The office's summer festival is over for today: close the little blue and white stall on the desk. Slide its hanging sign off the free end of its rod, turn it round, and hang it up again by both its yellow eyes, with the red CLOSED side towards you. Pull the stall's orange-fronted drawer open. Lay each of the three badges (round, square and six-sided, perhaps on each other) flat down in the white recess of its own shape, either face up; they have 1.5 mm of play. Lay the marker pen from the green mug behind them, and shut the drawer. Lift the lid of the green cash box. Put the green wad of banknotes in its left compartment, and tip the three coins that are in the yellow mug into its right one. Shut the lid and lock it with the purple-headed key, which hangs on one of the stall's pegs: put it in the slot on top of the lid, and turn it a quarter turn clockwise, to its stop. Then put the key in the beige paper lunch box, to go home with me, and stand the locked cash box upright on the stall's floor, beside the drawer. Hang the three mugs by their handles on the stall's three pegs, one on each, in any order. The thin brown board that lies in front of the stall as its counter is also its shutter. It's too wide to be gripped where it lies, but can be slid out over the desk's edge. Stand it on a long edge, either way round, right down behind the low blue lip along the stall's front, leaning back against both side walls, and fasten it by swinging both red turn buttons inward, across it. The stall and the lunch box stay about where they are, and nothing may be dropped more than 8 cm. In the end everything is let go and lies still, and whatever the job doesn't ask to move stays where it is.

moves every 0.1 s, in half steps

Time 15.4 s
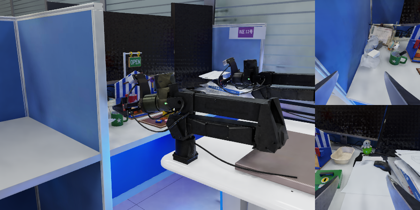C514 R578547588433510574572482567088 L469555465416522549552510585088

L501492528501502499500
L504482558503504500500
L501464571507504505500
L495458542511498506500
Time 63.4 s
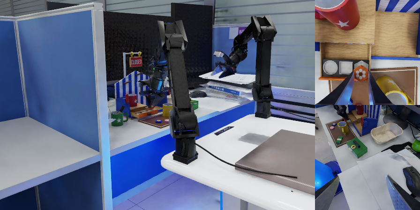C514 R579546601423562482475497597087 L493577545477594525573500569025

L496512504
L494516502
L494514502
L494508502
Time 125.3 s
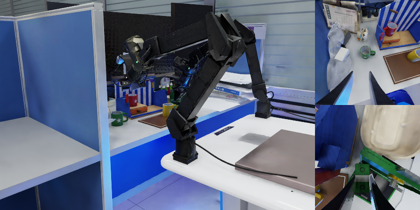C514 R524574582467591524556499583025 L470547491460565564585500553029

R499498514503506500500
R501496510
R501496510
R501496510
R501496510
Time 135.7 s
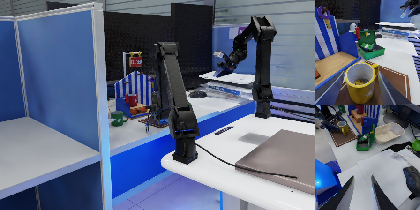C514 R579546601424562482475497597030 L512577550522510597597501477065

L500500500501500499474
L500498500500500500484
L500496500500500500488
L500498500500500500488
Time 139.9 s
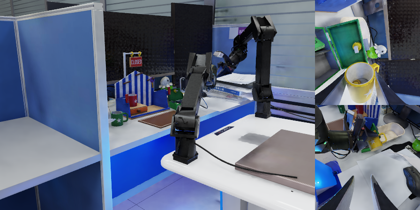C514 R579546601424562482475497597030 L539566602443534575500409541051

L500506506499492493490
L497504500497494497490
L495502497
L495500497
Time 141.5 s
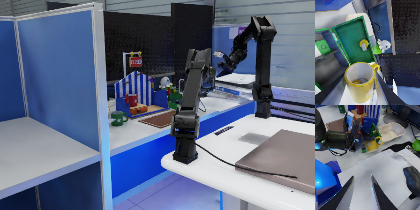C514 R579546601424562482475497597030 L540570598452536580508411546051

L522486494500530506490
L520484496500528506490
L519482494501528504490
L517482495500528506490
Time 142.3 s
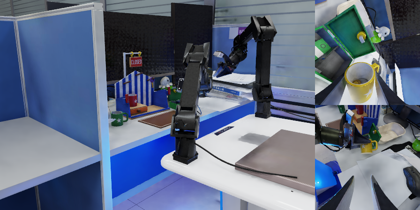C514 R579546601424562482475497597030 L543570595468537587524414546051

L508484503504504499490
L508486503503504497490
L507484505503504497490
L505486503
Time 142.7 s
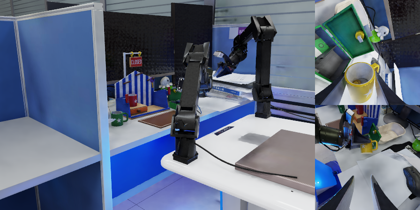C514 R579546601424562482475497597030 L543569595469537588524414545051

L504492502
L501496501
hold
hold
L497496503506500486490
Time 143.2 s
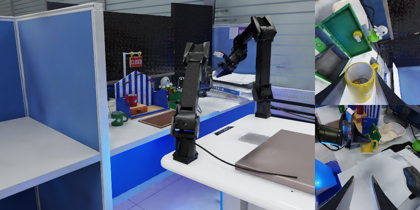C514 R579546601424562482475497597030 L544568595470537588523413544051

L494492502513498472490
L490492501515498463490
L492494500514498461490
L494498500510500467490
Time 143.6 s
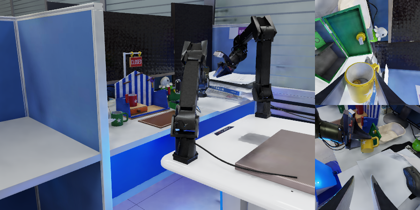C514 R579546601424562482475497597030 L542567596475535590507408538051

L496498498509500471490
L496500498509500474490
L496500498507500475490
L496498498508500476490
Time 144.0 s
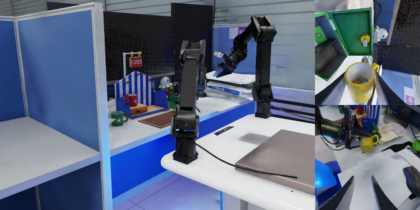C514 R579546601424562482475497597030 L541566595481534592490406532051

L497498500507500478490
L497498500507500478490
L496500498507500478490
L496500498508500476490
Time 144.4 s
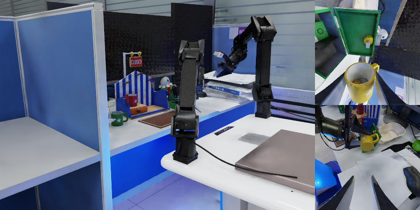C514 R579546601424562482475497597030 L541566595485532593478407528051

L496500498508500476490
L496498498508502476490
L496498498507502478490
L496498498507500478490
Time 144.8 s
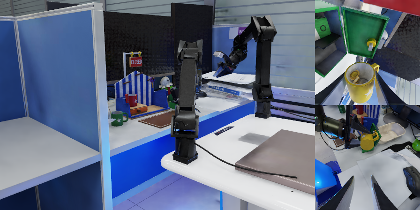C514 R579546601424562482475497597030 L540566595489530595466409524051

L496498498507500478490
L497500500508500476490
L496500498507502475490
L496502498506502476490
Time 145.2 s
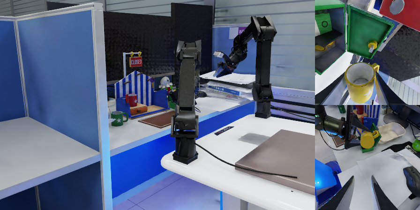C514 R579546601424562482475497597030 L539565595493526596454414520051

L497504497504502478490
L497502497507500478490
L497504497507500478490
L499504499505500485490
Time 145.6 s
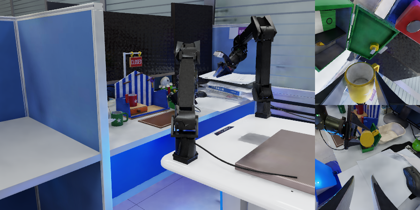C514 R579546601424562482475497597030 L538564594495523597443419516051

L500506500500502492490
L501508499
L501510499
L499512499
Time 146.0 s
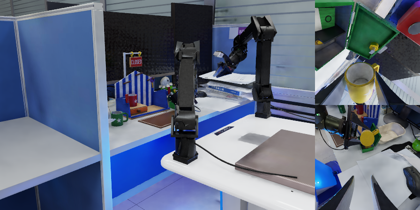C514 R579546601424562482475497597030 L538564594497522597442420516051

L500512497
L500510497
L501508499
L500506500
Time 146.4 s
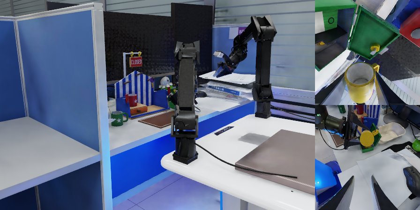C514 R579546601424562482475497597030 L538564594497523597441421517051

hold
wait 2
R500500500500500500514 L504490502495498515490
R500500500500500500514 L507478502490498531490
R477498499496514490508 L510470502488498540490
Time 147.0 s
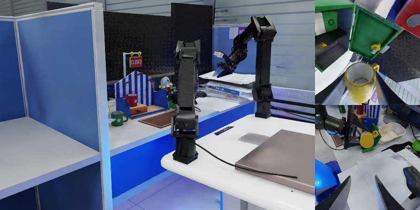C514 R579546601424562482476498597043 L540564594495527596450416521051

R456496499493528483500 L510466502490500543490
R445496504490536477500 L505472503489498545490
R446500508489542475500 L504480502487498546490
R446500508487544474500 L504478499487498546490
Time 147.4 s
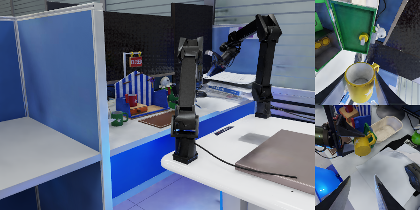C514 R568544599431572492493505600043 L541561595488532594473408528051

R444498509489546475500 L503478497489498545490
R450498513490544477500 L483478472486502542490
R451494514493542477500 L465478448485506537490
R467496514495532483500 L462480454490504528490
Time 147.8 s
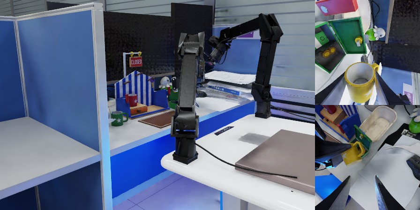C514 R558543599441581501517510598043 L539560589483537591495407537051

R469500514495528486500 L459482454492504524490
R468500512495528486500 L459488445489508523490
R463498509497528484500 L455482438487510525490
R478498509498522489500 L471482461492506518490
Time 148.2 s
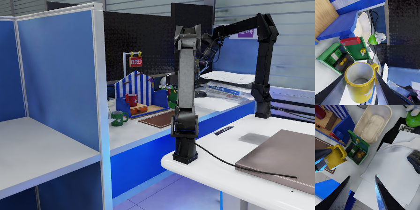C514 R551543599449586506531512594043 L531558579482542589508410544051

R481500509498522489500 L473488460492506518490
R474500510498524486500 L468494446489508521490
R464500508497526484500 L456488435487510525490
R478500509498520489500 L467486460492506518490
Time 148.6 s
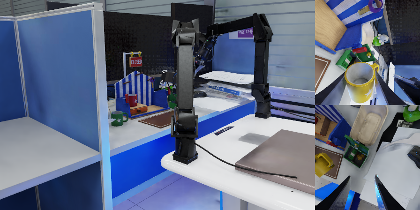C514 R546542599456590509542511590043 L525557570482546587519415549051

R480500507498522489500 L470490460492508518490
R473500508498524486500 L466494447489510521490
R466502506497528484500 L456488435487510525490
R480504507498520489500 L468488458492506518490
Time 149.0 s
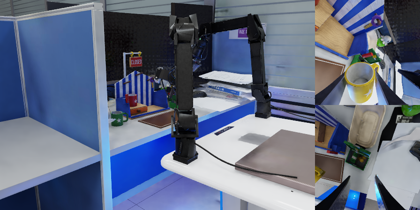C514 R540542599465593510554511583043 L518555560480549585531421553051

R481504509499520487500 L473492457489506518490
R474502510498524486500 L466496447486508520490
R466506506498528483500 L456492435484510525490
R481506506499520487500 L468494458490508519490
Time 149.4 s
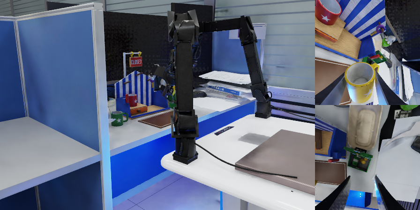C514 R534543599475596511564508576043 L511554551478553582542429557051

R483510507499520487500 L471496459489508518490
R475510508498524486500 L468496449488510519490
R467516508498526483500 L456492435484510525490
R481512503499518487500 L470496457490508519490
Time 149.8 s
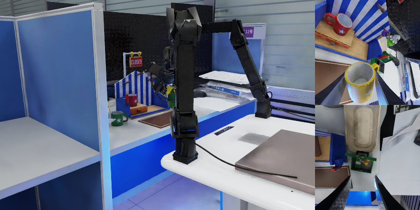C514 R528545598484598510573505568043 L504553541476556579552438559051

R484522506499520487500 L473498457489508518490
R474534507500524484500 L466498447486510520490
R467548508498526483500 L454492434484510525490
R481534503499518487500 L471496456489508518490
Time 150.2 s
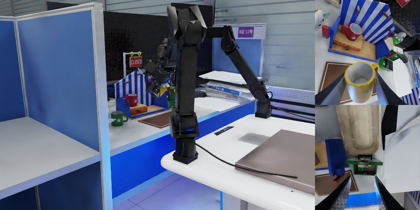C514 R523551598493599508581501558043 L498551531473559577561448561051

R497512508503510495500 L474500456488508516490
R502498511506504498500 L468498449486510520490
R502498511506502498500 L456494435484510525490
R502500511506502498500 L471498456489508518490
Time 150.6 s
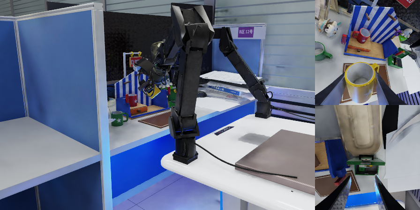C514 R522551598494600508582500557043 L491550522470561574568459561051

R502504511506502498500 L474500456488510516490
R501502510 L468498449485512519490
R500502506 L456494435483510523490
R500502503 L476500457488510516490
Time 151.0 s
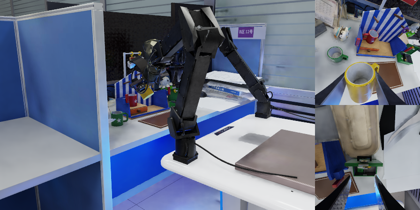C514 R523552599495599510583498556043 L484549512467563571575471560051

R500500503 L476502457486510518490
L469498447486512520490
L460494440485510522490
L476500457488510516490
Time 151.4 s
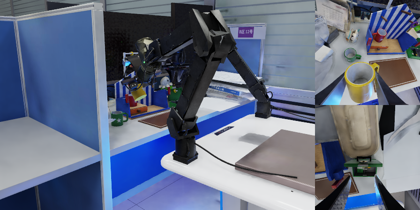C514 R523552599495599510583498556043 L478548503463564568580484558051

L481502466488510513490
L482500468489508512490
L481498469491506511490
L486498475492508509490
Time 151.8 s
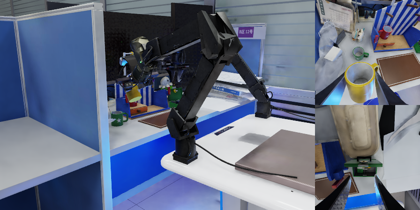C514 R523552599495599510583498556043 L474547497461565565582492556051

L488498481494508508490
L492498485495506507490
L492498488497504505490
L492498488497504505490
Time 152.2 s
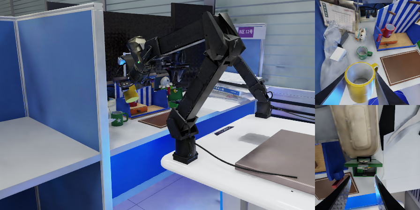C514 R523552599495599510583498556043 L472547494460565565584497554051

L492498488497504505490
L494498487497504505490
L496500493
hold
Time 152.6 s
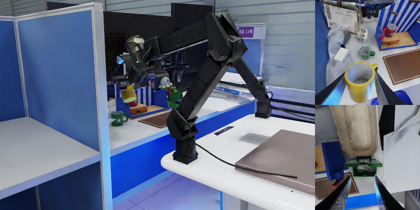C514 R523552599495599510583498556043 L471546492459565565584499554051

hold
hold
hold
R497514500
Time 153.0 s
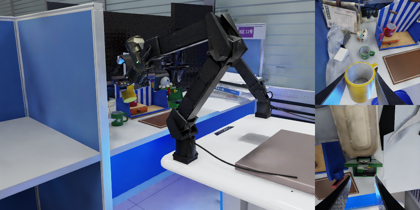C514 R523552599495599510583498556043 L471546492460565565585500553051

R494526502
R493530504
R493524504
R497520503
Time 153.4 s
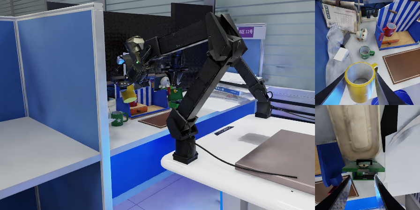C514 R522556600495599510583498556043 L471547492460565565585500553051

R497520503
R497518503
R497516503
R499518501
